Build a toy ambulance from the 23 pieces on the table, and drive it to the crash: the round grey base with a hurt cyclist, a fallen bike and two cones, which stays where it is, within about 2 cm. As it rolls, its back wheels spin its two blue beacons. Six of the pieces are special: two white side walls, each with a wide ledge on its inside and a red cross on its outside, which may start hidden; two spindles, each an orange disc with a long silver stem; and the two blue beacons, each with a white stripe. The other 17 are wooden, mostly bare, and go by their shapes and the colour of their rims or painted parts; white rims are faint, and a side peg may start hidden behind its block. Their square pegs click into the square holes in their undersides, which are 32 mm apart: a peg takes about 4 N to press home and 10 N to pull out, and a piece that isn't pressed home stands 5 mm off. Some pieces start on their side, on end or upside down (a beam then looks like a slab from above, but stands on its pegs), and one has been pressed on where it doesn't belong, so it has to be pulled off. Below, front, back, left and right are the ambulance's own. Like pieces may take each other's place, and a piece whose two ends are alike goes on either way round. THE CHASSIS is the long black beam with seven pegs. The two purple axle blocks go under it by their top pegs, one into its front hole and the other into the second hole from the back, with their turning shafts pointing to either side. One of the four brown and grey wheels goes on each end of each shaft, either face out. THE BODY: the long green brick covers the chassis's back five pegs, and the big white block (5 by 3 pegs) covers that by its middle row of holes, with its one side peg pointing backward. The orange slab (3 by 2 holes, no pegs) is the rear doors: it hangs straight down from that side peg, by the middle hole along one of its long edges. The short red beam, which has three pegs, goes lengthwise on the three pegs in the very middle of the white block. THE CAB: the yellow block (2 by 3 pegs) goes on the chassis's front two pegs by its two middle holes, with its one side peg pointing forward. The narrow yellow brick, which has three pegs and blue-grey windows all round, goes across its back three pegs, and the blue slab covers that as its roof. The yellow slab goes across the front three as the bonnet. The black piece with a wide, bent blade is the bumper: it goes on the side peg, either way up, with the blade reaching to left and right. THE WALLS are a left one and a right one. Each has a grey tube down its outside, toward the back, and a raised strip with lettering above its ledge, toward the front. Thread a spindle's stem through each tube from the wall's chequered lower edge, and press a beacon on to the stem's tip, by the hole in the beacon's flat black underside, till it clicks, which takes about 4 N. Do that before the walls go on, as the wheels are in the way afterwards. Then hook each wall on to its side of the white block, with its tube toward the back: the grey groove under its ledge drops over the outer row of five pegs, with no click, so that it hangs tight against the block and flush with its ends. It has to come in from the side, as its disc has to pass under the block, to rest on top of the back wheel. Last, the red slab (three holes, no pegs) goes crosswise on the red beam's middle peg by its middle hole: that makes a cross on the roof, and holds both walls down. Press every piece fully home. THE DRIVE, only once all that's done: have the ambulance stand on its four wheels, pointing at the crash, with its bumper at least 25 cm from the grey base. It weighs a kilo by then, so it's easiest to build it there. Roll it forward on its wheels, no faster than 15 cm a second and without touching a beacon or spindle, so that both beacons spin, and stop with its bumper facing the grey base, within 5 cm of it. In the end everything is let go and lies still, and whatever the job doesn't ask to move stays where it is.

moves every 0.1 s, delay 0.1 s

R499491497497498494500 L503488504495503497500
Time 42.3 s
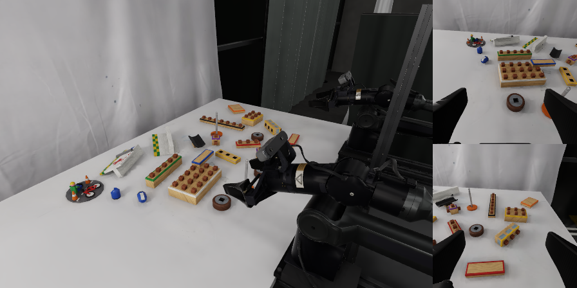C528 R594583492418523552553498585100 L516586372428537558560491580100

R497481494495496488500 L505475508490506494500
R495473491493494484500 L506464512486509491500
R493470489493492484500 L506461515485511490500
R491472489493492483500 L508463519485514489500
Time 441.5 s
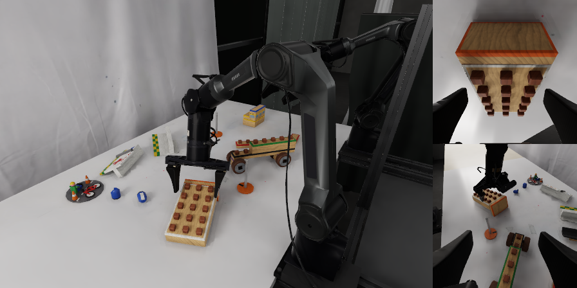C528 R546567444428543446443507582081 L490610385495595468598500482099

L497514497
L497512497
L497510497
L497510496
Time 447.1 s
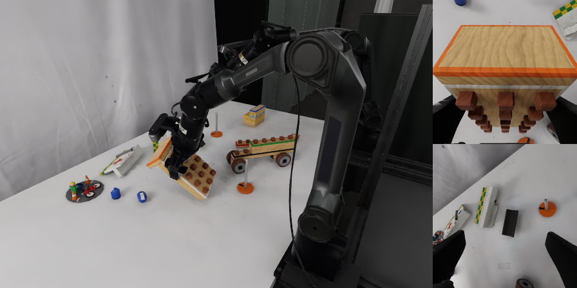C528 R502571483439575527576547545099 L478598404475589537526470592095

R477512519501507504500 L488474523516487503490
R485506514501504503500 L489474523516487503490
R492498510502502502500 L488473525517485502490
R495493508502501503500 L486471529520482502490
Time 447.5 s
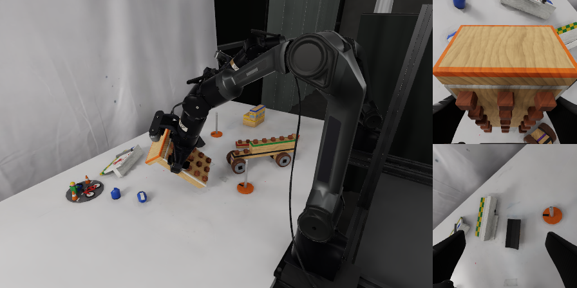C528 R496576487440573531579548538099 L476594410469584545509456589095

R496494508502501502500 L485471530521481501490
R496495507 L485470531522481501490
R496495507502501502500 L485471531522482500490
R497497506 L485470531522482500490
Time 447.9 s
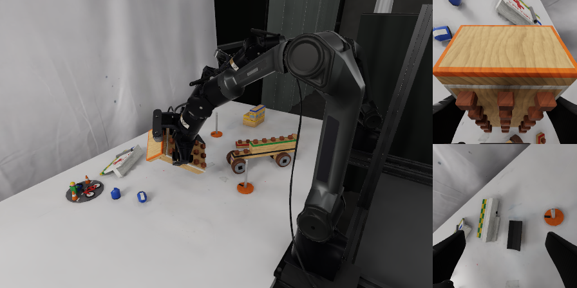C528 R495575487439572532578549538099 L473592416462577551489441580095

R498499505 L486469532522482499490
R499499502 L487469532523482499490
R499499501 L488469532523482498490
L488469533523482498490
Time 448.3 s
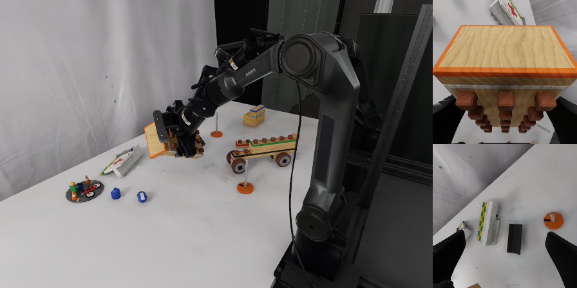C528 R495575489439572533578549538099 L472589424456570557470429564095

L489469533523482498490
L491469534523483497490
L493469534523484497490
L495470534523484496490
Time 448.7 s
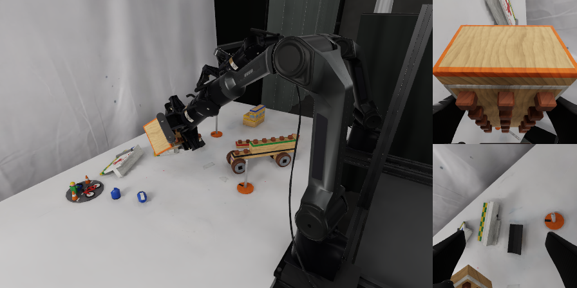C528 R495574489439572533578549538099 L471588432451563560456423545095

L496470535523484496490
L498471536523484495490
L500471536523484495490
L503472537523485494490
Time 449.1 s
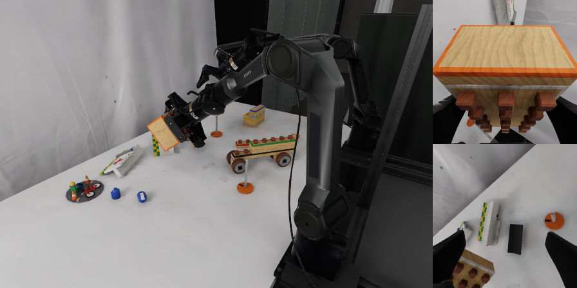C528 R495574489439572533578549538099 L472586443446556563441422519095

L506473538524485494490
L509474540524486493490
L512475542524487492490
L516475543523488493490
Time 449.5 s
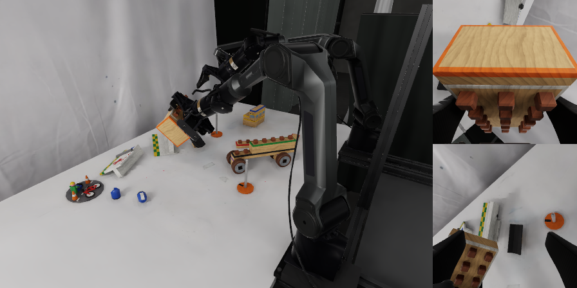C528 R495574489439571533578549538099 L476587454442550565431428494095

L519476543523488492490
L514475532519491495490
L516476530517493496490
L518477531516495496490
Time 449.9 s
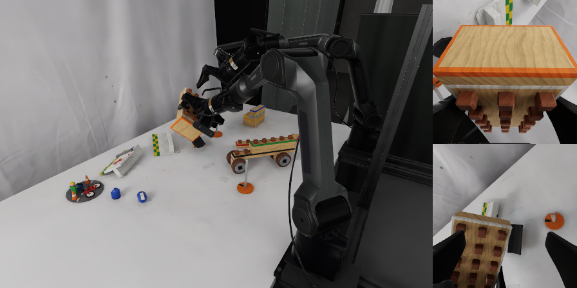C528 R495574489439571533578549538099 L482587464441546566425437478095

L518476531516494496490
L516476526514496498490
L514476522512497499490
L512476519510498500490
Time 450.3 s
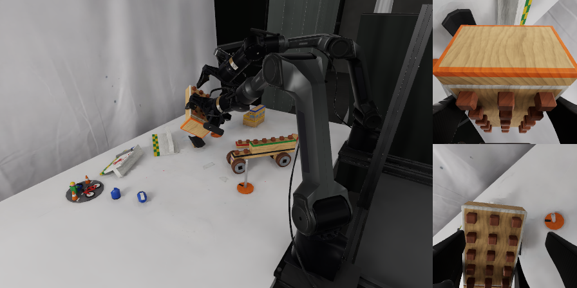C528 R495574489439571533578549538099 L488589472441544568422445468095

L510474517509498501490
L508474515509498501490
L507474514508498502490
L507474513508499502490
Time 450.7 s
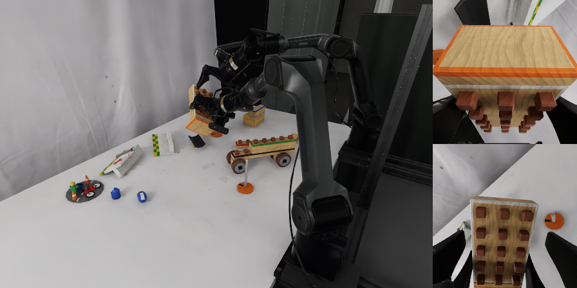C528 R495574489439571533578549538099 L491589476442542569421449465095

L506474512508499502490
L506474511508499502490
L506474512507499502490
L504473510507499503490
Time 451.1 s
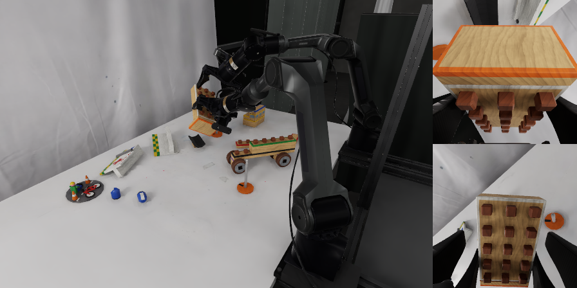C528 R495574489439571533578549538099 L493590478442542570421451464095

L503473508506499503490
L501473506506499504490
L500473505505499504490
L500473505506499504490
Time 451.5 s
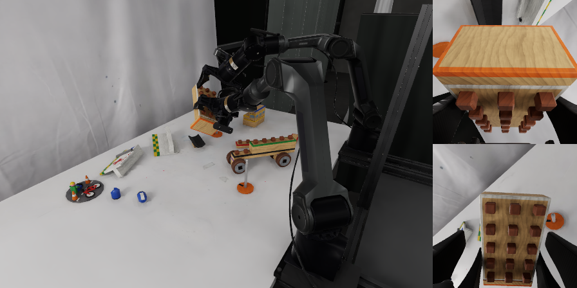C528 R495574489439571533578549538099 L494590479442542570420452463095

L500473506505500504490
L500476505505500503490
L500480503504500502490
L500486501
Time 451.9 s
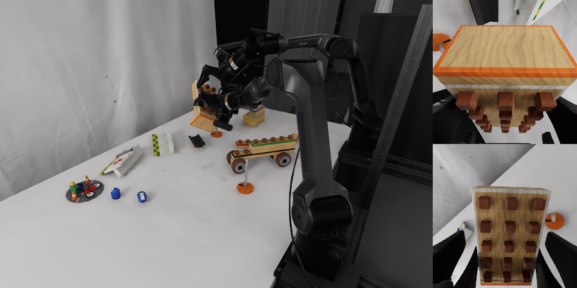C528 R495574489439571533578549538099 L494586480441538571422452461095

L500492500
L500497500
hold
hold
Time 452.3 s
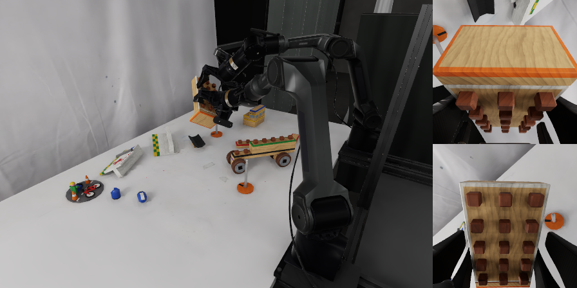C528 R495574489438571533578549538099 L494583480441537572422452460095

hold
R499501499501499500500
R498501499502498500500
R498501499
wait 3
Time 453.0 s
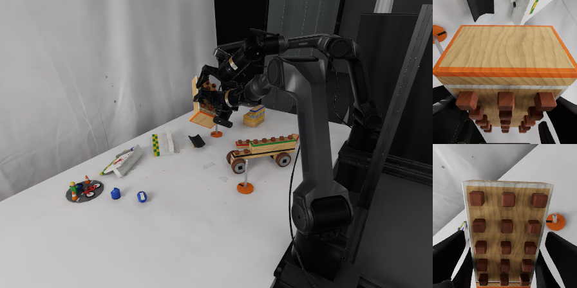C528 R494574488438571533577549540099 L494583480441537572422451460095

hold
hold
hold
hold
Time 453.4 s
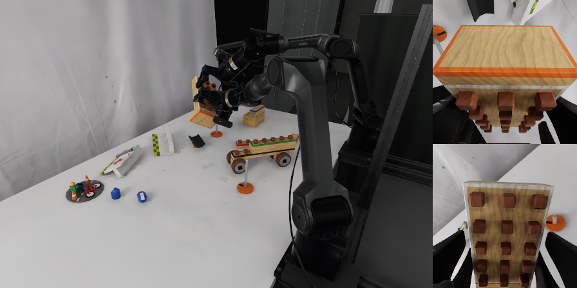C528 R494574489438571533577549540099 L494583480441537572422451460095

R496506501
R492509503
R489512505
R489509506
R491506507
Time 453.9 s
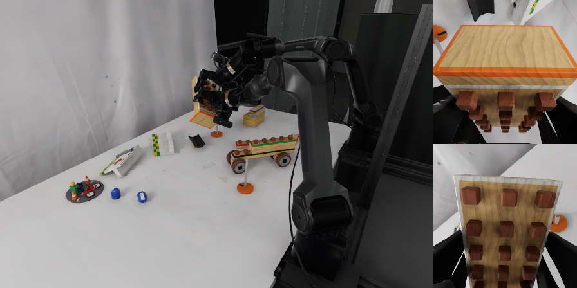C528 R492579489439572533578548541099 L494583480441537572422452460095

R492503507
R493502507
R493501507
R493501506
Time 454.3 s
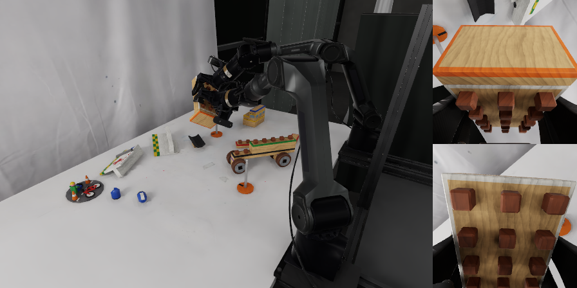C528 R490582490439572533578548541099 L494583480441537572422452460095

R493501506
R495499505
R497497504
R498496503
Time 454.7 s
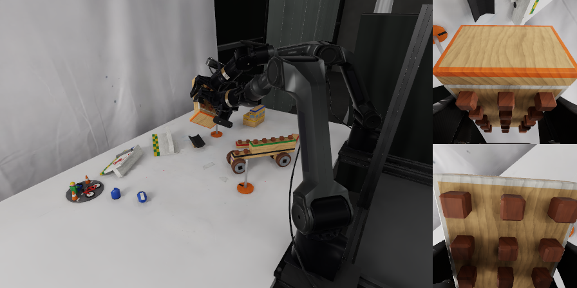C528 R488583491439572533578547541099 L494583480441537572422452460095

R499495503
R499495503
R499495503
R499496502
R499497500
hold
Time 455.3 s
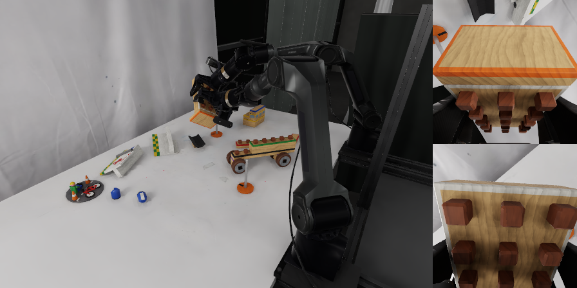C528 R488582492438571534578548541099 L494583480441537572422452460095

hold
hold
hold
R500500500499500500460
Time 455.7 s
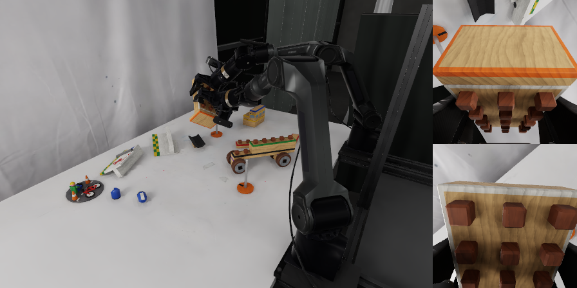C528 R488582492438571534577548541099 L494583480441537572422452460095

R500500500499500500460
R500500500500500500460
R500500500500500500460
R500500500500500500460
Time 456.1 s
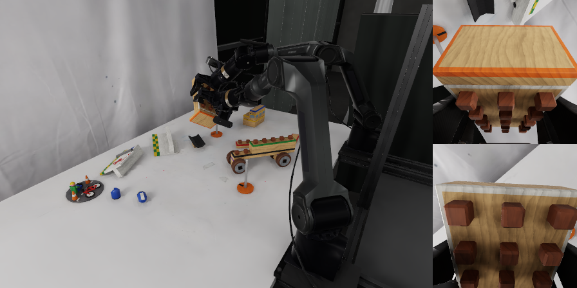C528 R488582492438571533577548541095 L494583480441537572422451460095

hold
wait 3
L500500500500500500514
L501500500499500500505
hold
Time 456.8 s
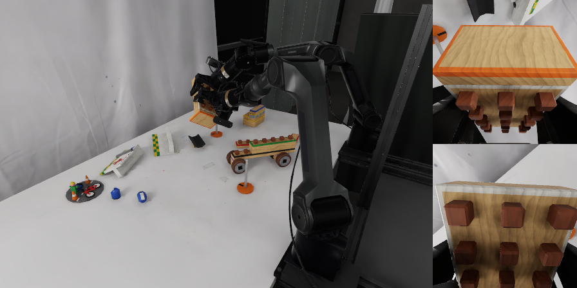C528 R488582492438571533578548540096 L494583480441536572422451460097

L500503500
R501496500 L499505499
R501496500 L499506499
R501496500 L506502489
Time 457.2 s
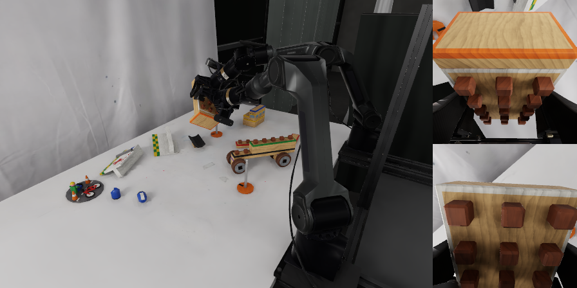C528 R488583492439572533578548540096 L495582481441536572422451460099

R500496500 L513497478499499499500
R500496500 L520490471499501501500
R501497501 L523482470499502503500
R500497501 L523482475499503503500
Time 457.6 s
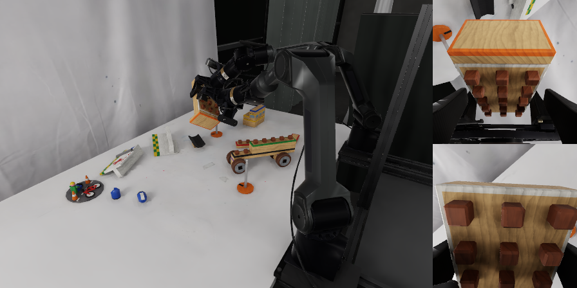C528 R488584491439572533578548540096 L499577473440535572423451460099

R500497501 L525480483496509507500
R500496501 L526477487493514511500
R500497501 L525476488491517515500
R500498501 L526477490490519516500
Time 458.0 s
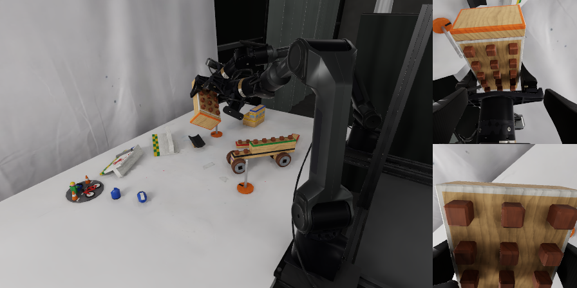C528 R488583492439572533578548540096 L505566467444531577425442468099

R514496501501499498490 L527481490490520517500
R528494502501498496490 L528483489489520517500
R539492500502496494490 L525488489490518516500
R542490498503494494490 L523492490491515514500
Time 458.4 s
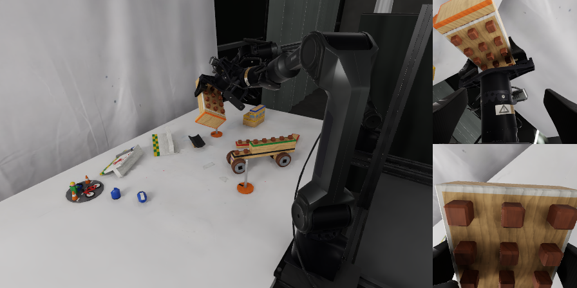C528 R496581492441574534579544543096 L513556464454527585433427487099

R541491496502494493490 L520496491492514513500
R541494492502492492490 L519497490492513512500
R542496489502491491490 L519498490492513512500
R544498488502491490490 L518498489492512512500
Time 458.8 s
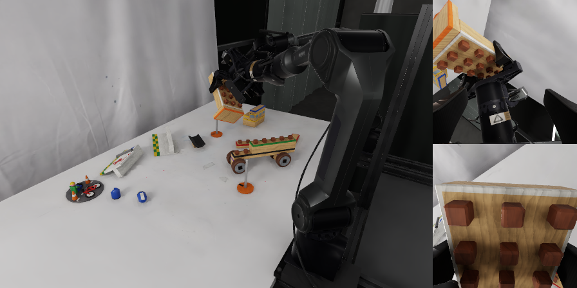C528 R508577491443576532578537550096 L517551461461525589441419498099

R531500490501494493490 L513503492493509509500
R530501489501492492490 L512503492493509510500
R533501486502490491490 L514503490493510510500
R538501484502489490490 L516502488493511512500
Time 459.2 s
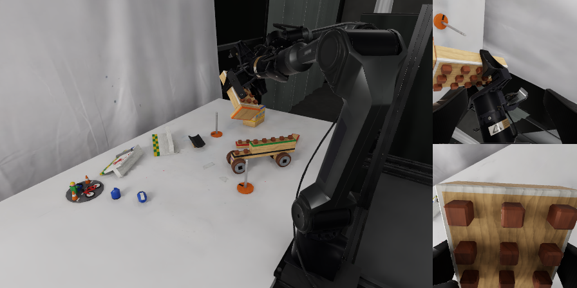C528 R521575489447580529575528560096 L522547458468525591453412507099

R541502481503487489490 L518501486493512514500
R541503478503484488490 L520500484492513516500
R531505481502486489490 L516503488493510513500
R529507479501485489490 L517505485492511514500
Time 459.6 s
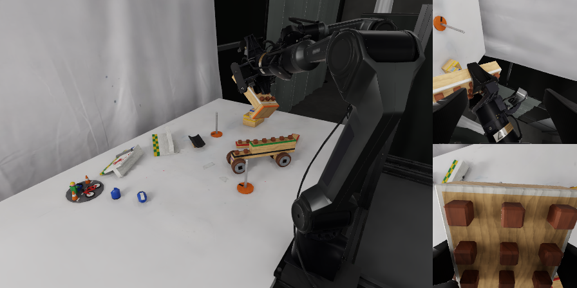C528 R534573484452584526568517572096 L527543453475523594468406515099

R530508476501483488490 L518507483491512516500
R531511473502480487490 L522507479490515519500
R530513471502479486490 L522507478491515521500
R525515470501478486490 L521508477492515521500
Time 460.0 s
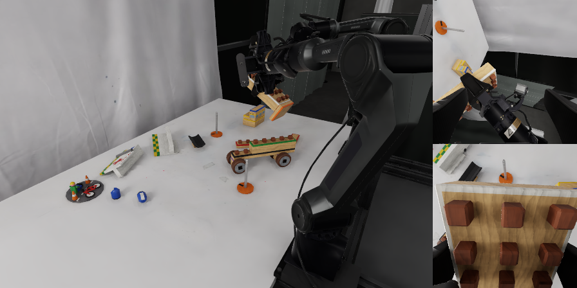C528 R543574479456587521556509582096 L532542448481524595485404522099

R522516470501478486490 L521510477492515521500
R519517470501478487490 L521512476492515520500
R517518469500478487490 L521513476493515520500
R514520468500478487490 L521515476493515520500
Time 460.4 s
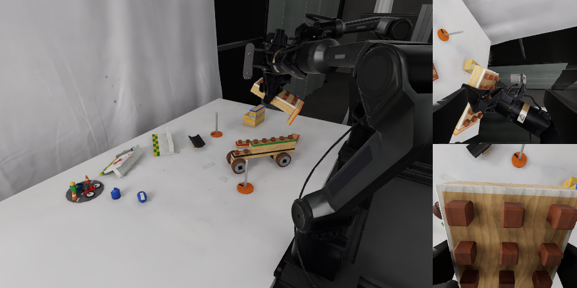C528 R550577470463592513532499595096 L539541439491526596517405527099

R512521468499477487490 L521516476493515520500
R510524467499477487490 L521517475493514520500
R508527467499477486490 L520519475492514520500
R506530466500477485490 L519521474492514521500
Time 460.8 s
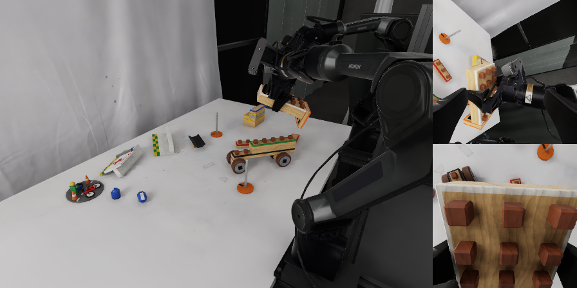C528 R552580463468595507510497599096 L544541432498527596538411526099

R504530465500477485490 L519524474492515521500
R498531463499478486490 L518526473493514521500
R492531462498478487490 L518526474493514521500
R493523471498485490490 L512522482494510514500
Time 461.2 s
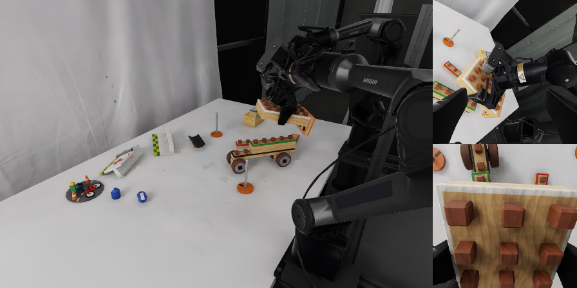C528 R553588454480598501484495599096 L550545424505531595561424522099

R494529479499491487490 L511522483494510514500
R494537484500495482490 L512524481494511514500
R496535487501497483490 L511522483494509512500
R500525490500498487490 L512525480494510514500
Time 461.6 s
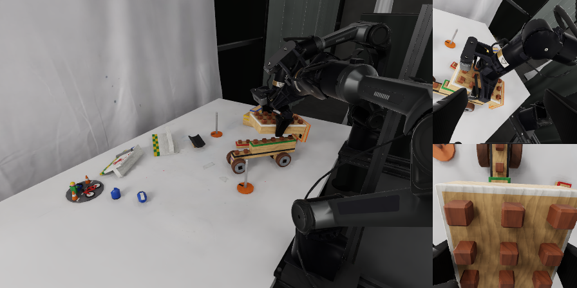C528 R548598448492600501473497596096 L553549417509535593577438516099

R504513492499500492490 L513528477493511516500
R505506493499500495490 L515532475493513518500
R506505494499500495490 L515531476493513517500
R506505494499500495490 L513529480494512514500
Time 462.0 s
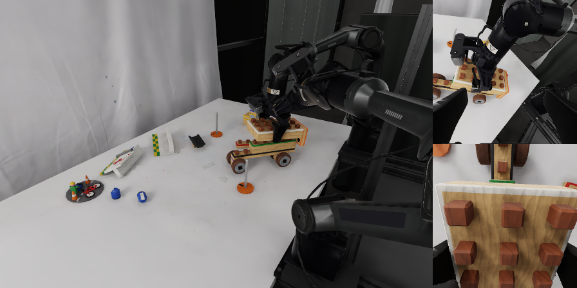C528 R548600448495600501472498596096 L556554411511539591587451510099

R506505494499500495490 L511526484494510511500
R505505494499500496490 L508523487494508509500
R503504496 L506521489494506506500
R501502498 L505520490495505505500
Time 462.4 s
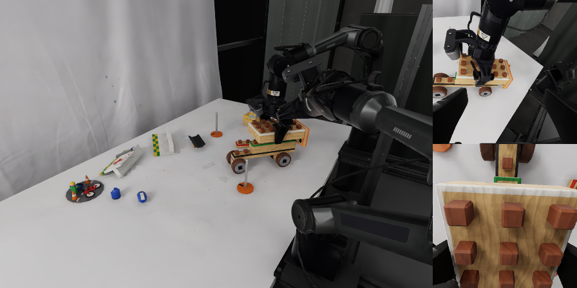C528 R549601446499600500472499596096 L559558406515542589594465501099

L505519491495504505500
L504519492495504504500
L503518493495504504500
L503517493496503502500
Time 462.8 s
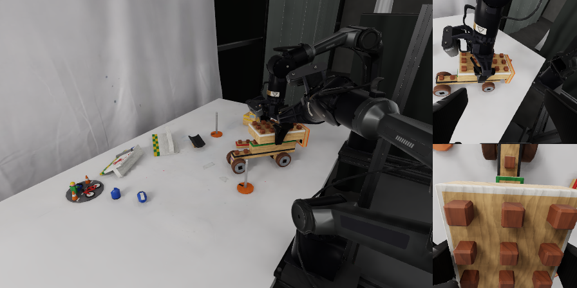C528 R549601446499600500472500596096 L560561404515545588596471498099

L504514494496503501500
L503512496496502499500
L503511498496501498500
L503510498496501498500
